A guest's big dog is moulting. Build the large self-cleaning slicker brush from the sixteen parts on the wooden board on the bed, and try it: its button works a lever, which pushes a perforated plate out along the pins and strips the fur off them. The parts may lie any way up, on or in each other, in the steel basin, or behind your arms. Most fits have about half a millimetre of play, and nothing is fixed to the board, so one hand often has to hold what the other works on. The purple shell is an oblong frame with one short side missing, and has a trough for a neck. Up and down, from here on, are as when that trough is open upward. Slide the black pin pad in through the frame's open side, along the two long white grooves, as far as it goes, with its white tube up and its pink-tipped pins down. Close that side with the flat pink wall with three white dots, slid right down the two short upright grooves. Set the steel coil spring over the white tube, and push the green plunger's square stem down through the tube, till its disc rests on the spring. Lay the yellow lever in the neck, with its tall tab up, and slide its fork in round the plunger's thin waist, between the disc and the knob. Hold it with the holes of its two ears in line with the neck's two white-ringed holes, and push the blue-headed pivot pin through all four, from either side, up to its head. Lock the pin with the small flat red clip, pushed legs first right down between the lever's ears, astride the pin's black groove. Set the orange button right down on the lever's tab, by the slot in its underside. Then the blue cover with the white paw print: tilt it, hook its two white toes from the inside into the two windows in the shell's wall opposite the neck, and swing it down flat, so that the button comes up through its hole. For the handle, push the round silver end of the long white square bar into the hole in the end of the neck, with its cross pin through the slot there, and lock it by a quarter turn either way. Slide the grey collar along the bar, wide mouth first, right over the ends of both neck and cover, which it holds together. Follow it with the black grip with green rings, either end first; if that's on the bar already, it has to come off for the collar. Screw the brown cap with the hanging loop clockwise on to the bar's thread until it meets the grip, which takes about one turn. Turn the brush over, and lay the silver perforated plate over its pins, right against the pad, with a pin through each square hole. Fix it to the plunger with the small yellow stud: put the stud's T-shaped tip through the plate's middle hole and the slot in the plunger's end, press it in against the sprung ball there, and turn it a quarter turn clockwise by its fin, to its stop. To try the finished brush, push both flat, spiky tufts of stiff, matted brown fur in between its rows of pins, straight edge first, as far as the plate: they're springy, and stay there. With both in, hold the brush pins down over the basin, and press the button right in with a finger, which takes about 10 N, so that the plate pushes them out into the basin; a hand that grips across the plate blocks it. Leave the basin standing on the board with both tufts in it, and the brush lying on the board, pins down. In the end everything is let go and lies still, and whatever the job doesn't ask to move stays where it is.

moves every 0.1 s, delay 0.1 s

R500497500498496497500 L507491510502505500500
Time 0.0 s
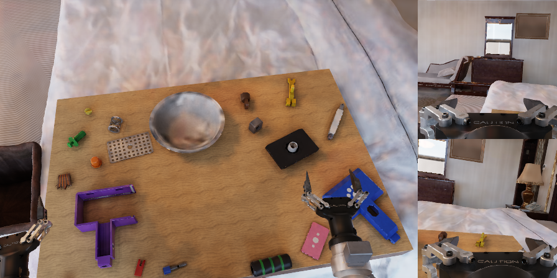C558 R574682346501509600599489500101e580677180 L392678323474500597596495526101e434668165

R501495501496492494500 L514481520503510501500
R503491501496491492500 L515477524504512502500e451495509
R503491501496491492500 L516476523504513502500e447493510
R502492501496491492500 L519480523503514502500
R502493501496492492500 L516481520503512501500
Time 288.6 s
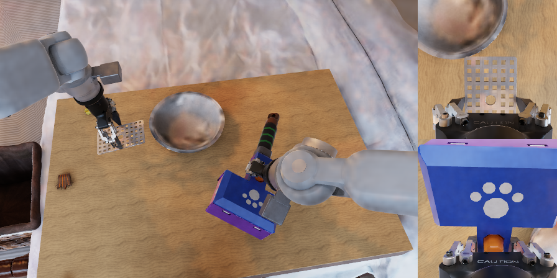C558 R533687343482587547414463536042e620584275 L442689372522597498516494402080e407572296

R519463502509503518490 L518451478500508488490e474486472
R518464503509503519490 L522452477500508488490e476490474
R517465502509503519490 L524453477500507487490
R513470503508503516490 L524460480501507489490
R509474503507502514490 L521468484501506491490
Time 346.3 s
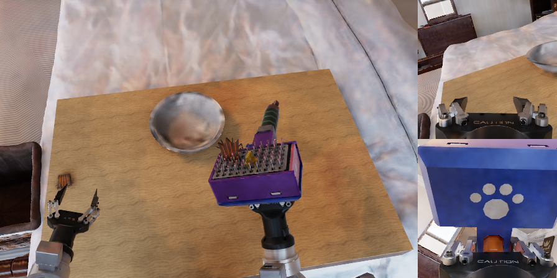C558 R529651339484451586591458493042e603679209 L417699339495534594598521497073e362608247

L477518503491488491500
L477517504491489491500
L477515505492490492500
L485509505495494495500
L488507504496495496500
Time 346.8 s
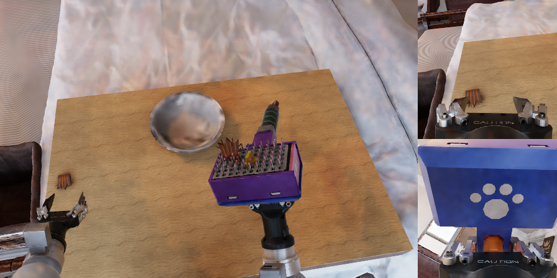C558 R529651339484451586591458493042e603679209 L406709340485550585599508513073e361608244

L488508502495495495500
L489507503495496496500e498502488
L490505503497497497500
L493504503498497498500
L494504501498498499500
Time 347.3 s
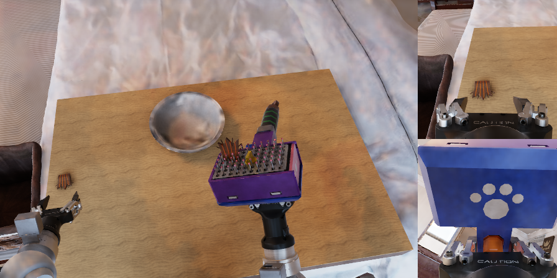C558 R529651339484451586591458493042e603679209 L400713340482558579598503520073e361608240

L496502502498499499500
L495503501497498498500
L495503503498498498500
L495503503499499498500
L497501502
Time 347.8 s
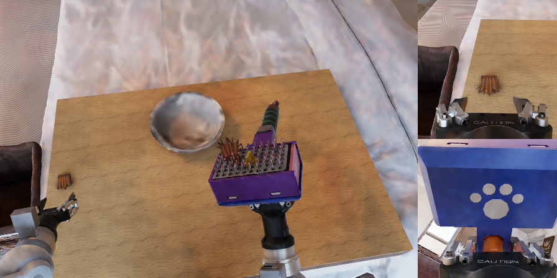C558 R529651339484451586591458493042e603679209 L398715340481562576597501523073e361608240

hold
L501499501
L502499501
L501499501
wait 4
L499507507501500500484
L497513513501501500484
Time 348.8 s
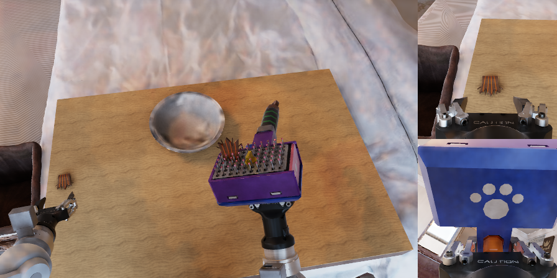C558 R529651339484451586591458493042e603679209 L398716342482561577597500523069e361608241

L497512510500501501488
L495509508501500501500
L497509509
L497509509
L498506508
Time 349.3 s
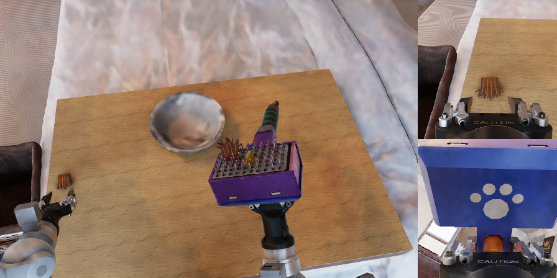C558 R529651339484451586591458493042e603679209 L396721347482560578597500522057e363607251

L498505507
L497504507
L498504507e501503503
L498503504
L499503503
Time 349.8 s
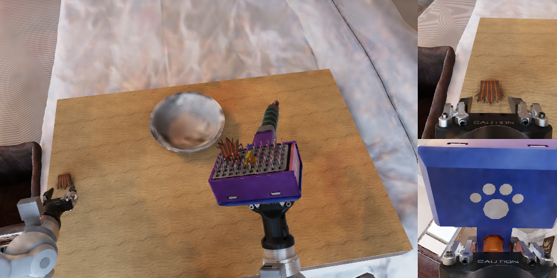C558 R529651339484451586591458493042e603679209 L396722350482560578597500522057e364608255

L498503504
L499502503
hold
hold
hold
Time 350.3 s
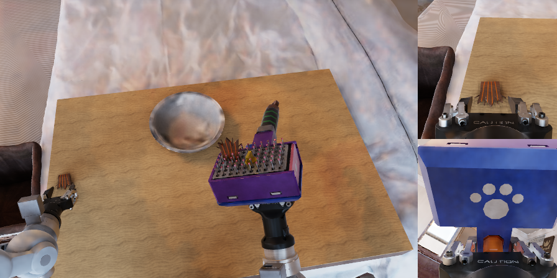C558 R529651339484451586591458493042e603679209 L395723351482560578597500522057e364608256

L500504499
L500506499501501500500
L500504499
L500502499
L500501500500500500469
L500500500500500500469
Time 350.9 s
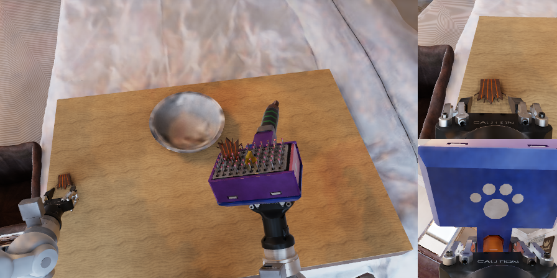C558 R529651339484451586591458493042e603679209 L395724351483560578598500522049e365609257

L500500500500500500478
L500500500499500500487
L500500500499500500487
L500500500500500500487
hold
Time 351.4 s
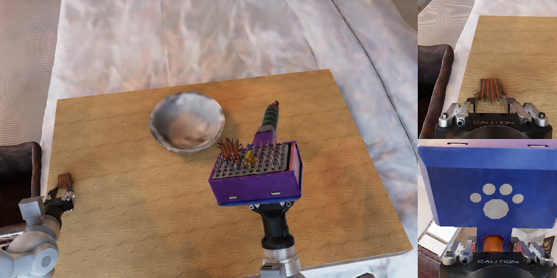C558 R529651339484451586591458493042e603679210 L395724351483560578598500522040e364608256

hold
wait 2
R495494499507501497490 L502485501
R490488497513503493490 L504470502500502500490
R493493500509503495490 L504474504
R495496501507503496490 L509477507502502498490
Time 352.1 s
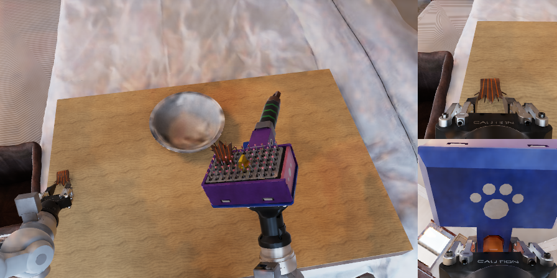C558 R527647338483442580587454485042e600681212 L396717352484560578598500520040e363607250

R493494499509503494490 L515474509502505499490
R492493499510503494490 L517469512503506499490
R493493499510503495490 L518469514502506498490
R493493500510503495490 L519469515502506498490
R493493500510503494490 L519467515503506498490
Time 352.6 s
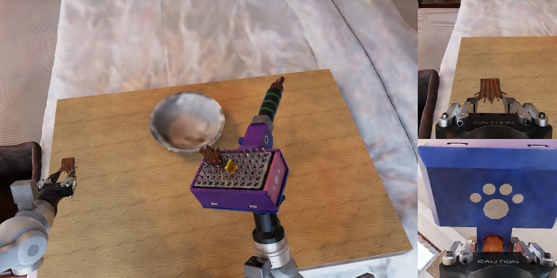C558 R523643337480430569581449472042e597684217 L405704357493559581600498510040e361607241

R496496501506502497490 L512480509502504499490
R496496500506502497490 L512479509502504499490
R493494499509503495490 L518475510502506499490
R493492500510504494490 L521467513503507498490
R497496501506503497490 L513480508502504499490
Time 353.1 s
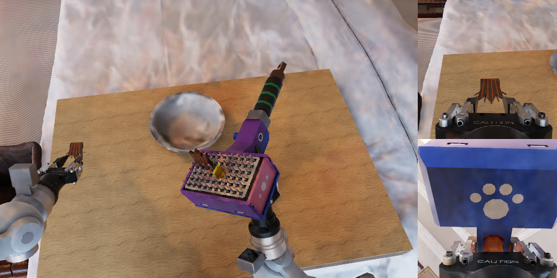C558 R519639336476423558575447461042e594687223 L413692361503557582600496499040e361608237

R497496500506502497490 L512479508502504499490
R494494499508503495490 L518475509501506499490
R493492500510504495490 L521467512503507499490
R496495501506502497490 L514479508502505499490
R496496502506502497490 L514480506502505499490
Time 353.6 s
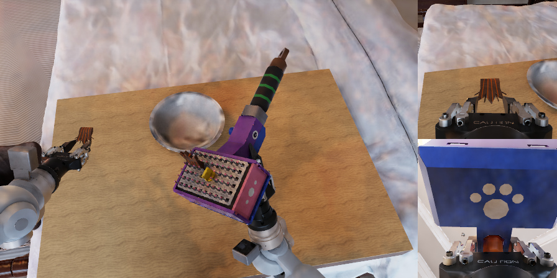C558 R516636335472417549570448451042e593688228 L421681365512554583599494489040e360608236

R494494500509503495490 L518475506501506499490
R493492500510504494490 L521468509502507499490
R497495501506503497490 L514478507502505500490
R497495501506502497490 L514479505502505500490
R495494500508503495490 L519475504501507500490
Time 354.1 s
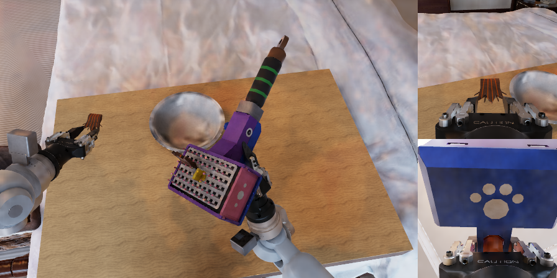C558 R513633334466414538563450441042e592688234 L429671367521553582598494479040e360607236

R494492500510504495490 L523468507502509500490
R497495501506503497490e494502507 L514479505502505500490
R497495502506502497490 L512479504502505500490
R495494500509503496490 L519475502501507500490
R495491501510504495490 L522466504502508500490
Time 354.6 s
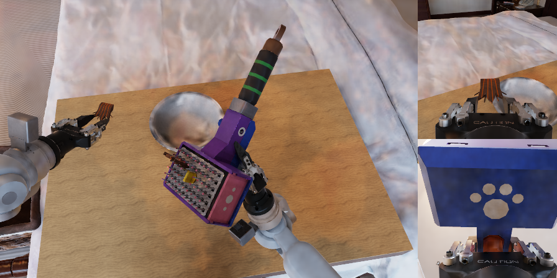C558 R509629333460412526556454431042e590688239 L438659369531551580594494467040e361605238

R498494502506503497490 L513479503501505500490
R498494501506503497490 L513479502501506500490
R495493500509503495490 L519475500501508500490
R495491501511504495490 L521466502502509500490
R499494503506503497490e496500508 L513479501501506500490
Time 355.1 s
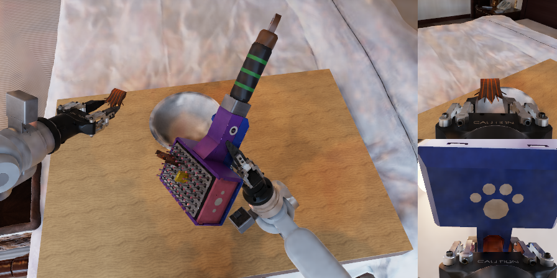C558 R505625332453413514549461422042e590687246 L448647369542550575589495454040e361602240

R498494502506503497490 L512479500501506501490
R495493500508503496490 L518475496501508502490
R495490501510504496490 L522466497502510501490
R498494502507503497490 L513479498501506500490
R498494502506503497490 L511480498501506501490
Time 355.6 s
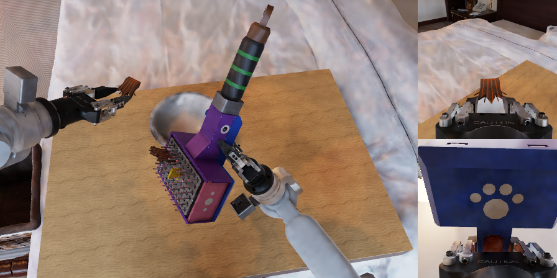C558 R502622331447415504544468416042e590686251 L456635367551550570582497443040e362597243

R496493501509503496490 L518476492500510502490e504482505
R495490501511504495490 L521468492501511503490e506476506
R498493503506503497490 L510481496501506502490
R498493502506503497490 L510482493500507502490
R495492501509504495490 L515479486499510503490
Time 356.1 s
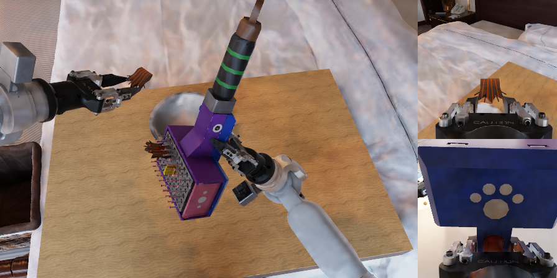C558 R499619330440420495538477410042e591684258 L464626362560553560572499430040e364589244

R495490501510504495490 L516473487501511504490
R495489502511504495490 L514476482500512505490e508472499
R494488501512504494490 L513477478499513506490e510468496
R496489502510503496490 L508482484500509505490
R498492502507503498490 L505488480498509505490
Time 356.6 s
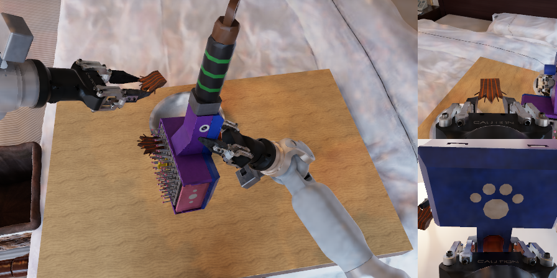C558 R495615329431429483532492405042e592680264 L472615352567558546555503417040e367579244

R498494503505503498490 L505491470497511507490e509476491
R500495503503502499490 L503490477498509506490e510473489
R502496503 L499496476498507506490
R502498503 L496502470496508507490
R502499503e505495503 L498502468496508507490e508482486
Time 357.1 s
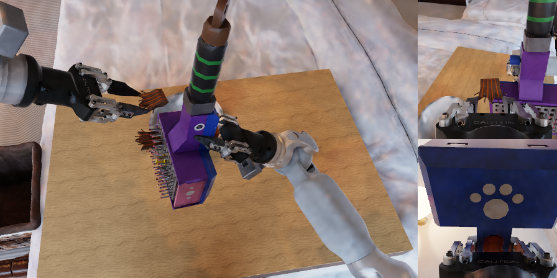C558 R493614329429432481530496405042e593678267 L473613337566569530539503408040e370571240

R502499503e506495503 L496506471496506506490e509481482
R503499504 L493511469496505506490
R502499503 L492513467496505507490
R501499502 L496507480497503504490e507487486
L497509485498502503490e509485485
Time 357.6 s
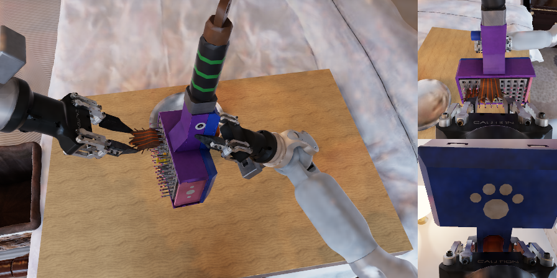C558 R494613329429432481529496404042e594677267 L470618322561577519530500405040e372567233

L494514482497501503490
L495514481497502503490
L497511485498501502490e508488487
L498508488498501502490e513481485
L497505493
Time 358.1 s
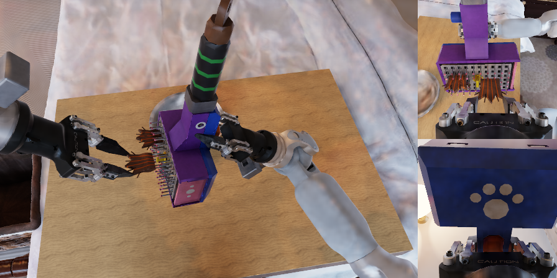C558 R494613329430432482529496404042e594677268 L468624315558580514528497404040e376561227

L501505495
Re505496502 L503506496e515482492
Re505495502 L504506496499500501490e520475491
L500506497
L502504497
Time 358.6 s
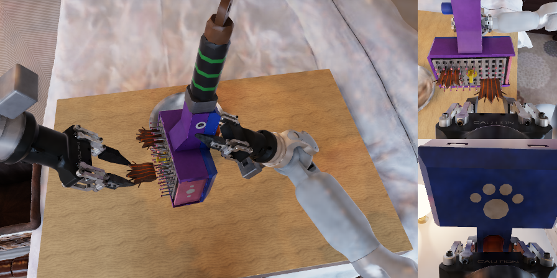C558 R494613329429432482529496404042e595676268 L469626312557581513528496404040e382553224

L504502499e519480496
L506501501e525474496
L500502502
hold
hold
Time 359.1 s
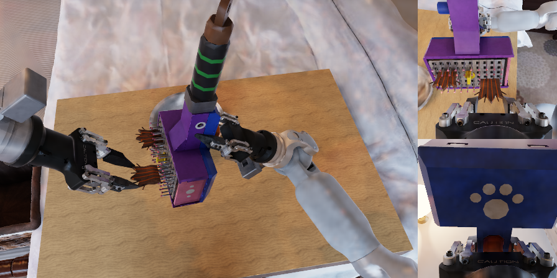C558 R494613329429432482529496404042e595676268 L470627312557581513528496404040e388547223

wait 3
L500500500
L500500499e513489495
L500500498e516486493
L501502499
L506502500
L505502501
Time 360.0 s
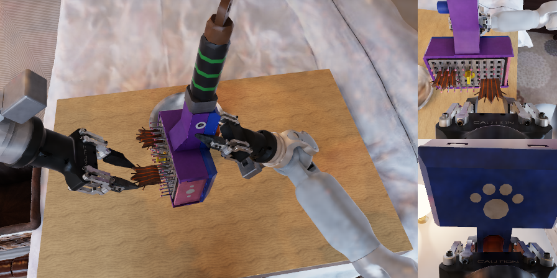C558 R494613329430432482529496404042e595676268 L471627312557581513528496404040e392544222

L506501501e513489501
L507501502e515488502
L504502502
L505502501
L507502502
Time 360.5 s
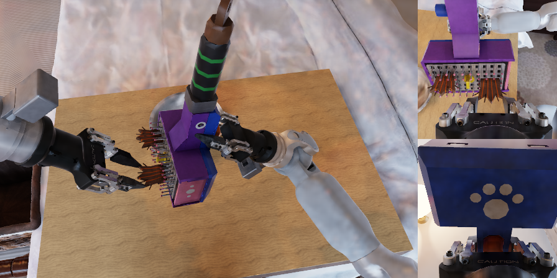C558 R494613329429432482529496404042e595676268 L473628313557581513528496404040e395541223

L506502501
L506502501e510493502
L507501501e511492503
L505502501
L503501501
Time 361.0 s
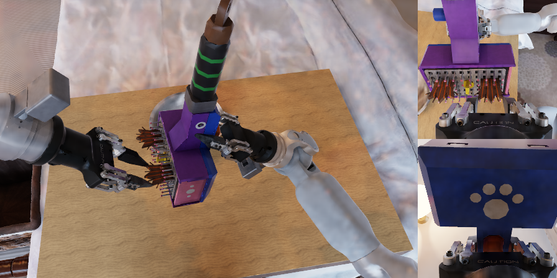C558 R494613330429432482529496404042e595676268 L476628314556582513528496404040e398539224

L503500500
L500500500
hold
hold
hold
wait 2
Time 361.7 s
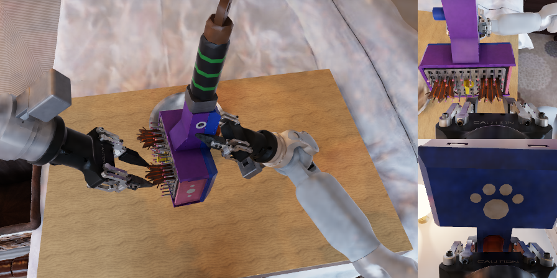C558 R494613330429432482529496404042e595676268 L476629314557581513528496404040e398539225

hold
hold
hold
L500500500500500501515
L500500500500500501515
L501500500500500500512
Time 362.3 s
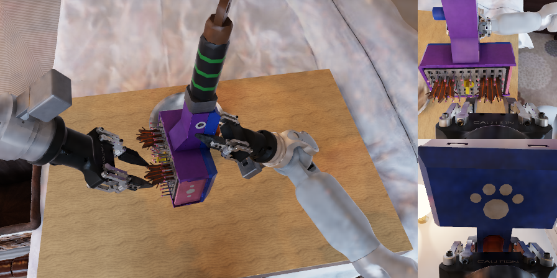C558 R494613329430431481529496405042e595676268 L476629314556582513528496404050e398539225

R501501502
R501501502
R501501501
hold
L492492502
L485483504
R496511510503501493490 L488486506
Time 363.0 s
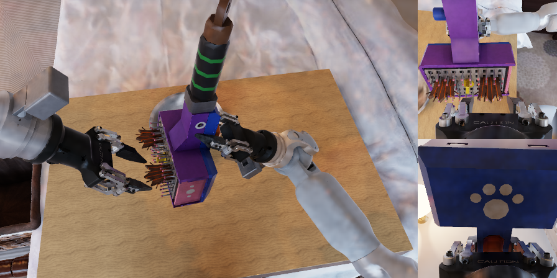C558 R494613329430432481529496404042e596675269 L473626314556582512527496404053e398539224

R491522520505503487490 L495495504
R493518521504503489490
R493517520503502489490
R490522522505502486490
R493517519504502489490
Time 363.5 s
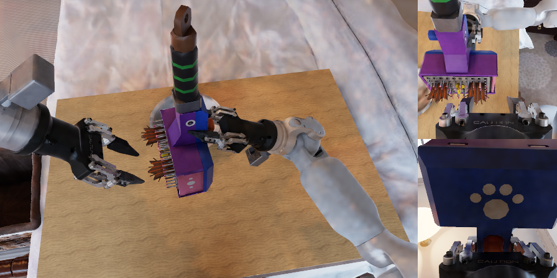C558 R489624339415451480524498403042e597670275 L472625315556582513528496404053e398539223

R493516519504502489490e506482516
R490523522505503486490e505478519 Le505497498
R493518520504503489490 Le505497498
R493516520504503489490
R490522522505503486490
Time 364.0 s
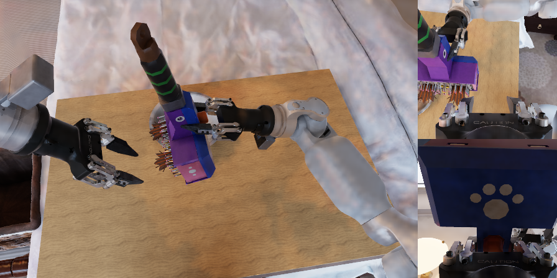C558 R485634348406471481520500402042e598662283 L472625315556582513528496404053e399539224

R493515519504502489490
R493513518504502490490 L500505513502501500500
R491518520504502488490 L498512527503502500500
R491517520504502489490e498480516 L497515529502502501500
R492514519504502490490e498480515 L498515529502502500500
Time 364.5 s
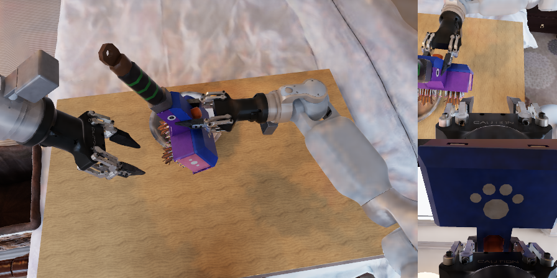C558 R481645358402493483517503401042e597655290 L472628323557581514526499403053e399539231

R493515519504502490490 L499516531503502500500
R492516520504503489490 L499518533503501500500
R494510514503502493490 L499512522e496506524
R494509513503502493490 L499513522501501501500e496508524
R493515517504502490490 L500515529503502501500
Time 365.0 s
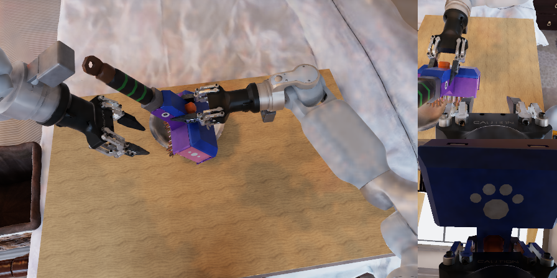C558 R479653365401511487514506401042e595648296 L471635336557581516523503403053e399540245

R491516519504502489490 L500518533503502500500
R494508514503501493490e495484510 L500512522
R494509514503502493490e495484510 L499513522502501501460
R494514518504503491490 L499515529503502501460
R492516519504502489490 L499519532502502500460e501514533
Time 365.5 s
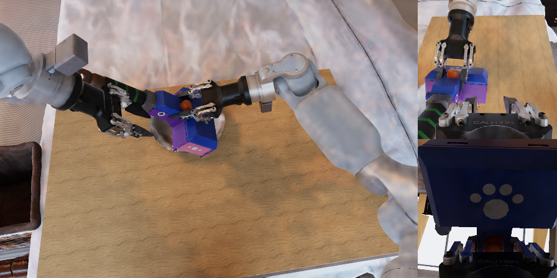C558 R476661373404528491512510401042e591641301 L472642350557580518520508402024e399544258

R494509513503501493490 L499513523502502500476e499511522
R494508514503502493490 L500512523502502500490
R494515518504502490490 L500515529503502500500
R491516519504502489490 L499519533503502501500
R493508514503502493490 L499513522
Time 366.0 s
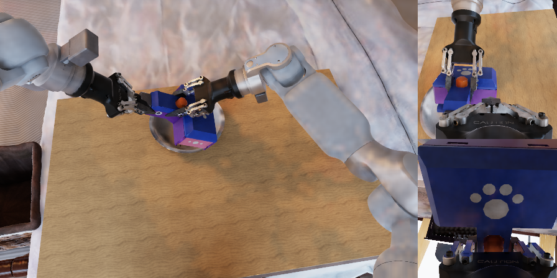C558 R472669381411544495511513402042e585636306 L471650364558579519517512402000e401550271

R494509514503502493490 L500512523502501500500
R494515518504502490490 L500515529503502500500e503517524
R492516520504502489490 L499520533503502501500
R493508514503502493490 L501512523
R495509515503502493490 L500512523502501500500
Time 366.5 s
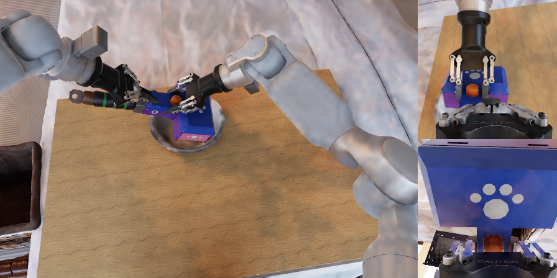C558 R469676388418557500511516402042e577631311 L471656376558579521515515402000e404557283

R495515518504502490490 L500515529503502500500
R492515519505502490490 L499519530502502501500
R493508514504502493490e485484507 L500513522
R496506511502502495490e489485505 L502511518502501500500
R500506510502501495490 L504512517e503516514
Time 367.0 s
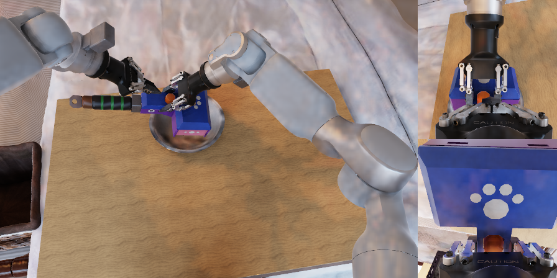C558 R467683394427568506511520403042e570627314 L471662389559578523512519403000e408564292

R499505509502501496490 L503514515501501500500
R499503508502501497490 L503510511
R500500506 L505509506
R501499504 L507508503
R501499503 L507507502
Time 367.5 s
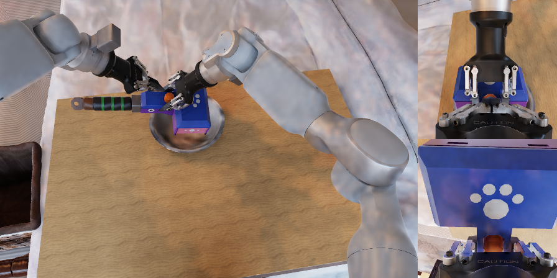C558 R466685396430571507511521403042e567625315 L473667393559577523512520403000e410569296

R501499503e500492501 L506506502
R501498503e500492501 L505505502
R502498504 L505506502
R501498503 L506506502
L505505501
